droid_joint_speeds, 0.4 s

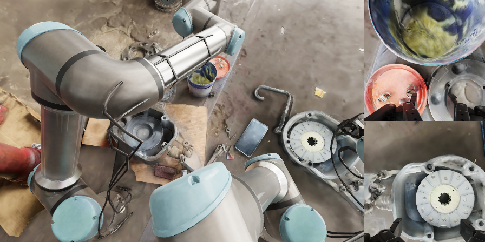R joints 20 -127 136 -110 -86 -18, 237 -511 178, 13 -15 -98, 78 63 0, 87. L joints 52 -49 68 -109 -90 -31, 669 -55 76, 0 1 -100, 13 99 1, 50. Camera 78 5 744, 37 4 -93, 3 -100 -3

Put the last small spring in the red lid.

[0.00, 0.00, 0.00, 0.00, 0.00, 0.00, 0.00, 0.35, -0.27, 0.44, -0.16, 0.01, -0.44, 0.43]
